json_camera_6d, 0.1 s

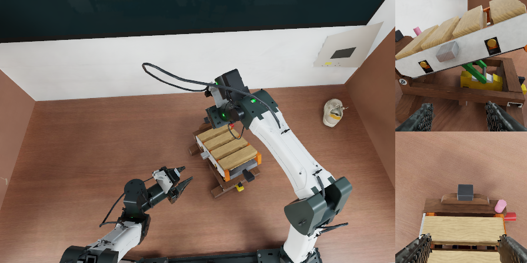R 68 -58 720, -24 0 97, 89 -40 22, 52. L -42 148 724, 79 -44 43, 60 70 -38, 43. Camera 865, -1 -48 -88
{"right": {"position": [0.068, -0.058, 0.720], "rotation": [-0.391, -0.915, -0.100, 0.889, -0.403, 0.216], "gripper": 0.052}, "left": {"position": [-0.042, 0.148, 0.724], "rotation": [0.136, -0.561, -0.816, 0.599, 0.703, -0.383], "gripper": 0.043}}

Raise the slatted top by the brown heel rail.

{"right": {"position": [0.055, -0.064, 0.760], "rotation": [-0.396, -0.915, -0.075, 0.888, -0.403, 0.220], "gripper": 0.052}, "left": {"position": [-0.042, 0.147, 0.724], "rotation": [0.136, -0.560, -0.817, 0.599, 0.703, -0.383], "gripper": 0.043}}
